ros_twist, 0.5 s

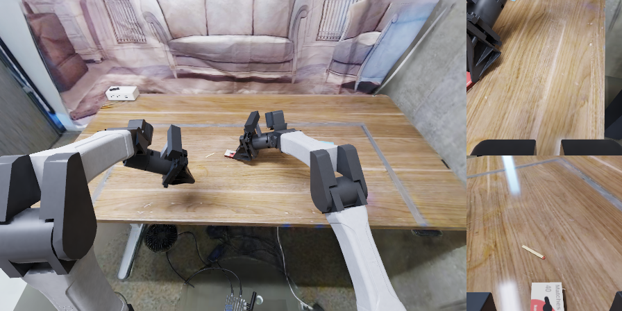R 568 27 15, 22 89 -40, 95 -28 -9, 30. L 380 167 98, 19 -79 -58, -97 -22 -2, 0. Camera -14 25 626, 69 2 -73, 2 -100 -1

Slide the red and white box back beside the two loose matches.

right_twist: {linear: {x: 0.000, y: 0.001, z: -0.002}, angular: {x: -0.01, y: 0.01, z: -0.01}}
right_gripper: {position: 0.000}
left_twist: {linear: {x: 0.000, y: 0.000, z: 0.000}, angular: {x: 0.00, y: 0.00, z: 0.00}}
left_gripper: {position: 0.000}
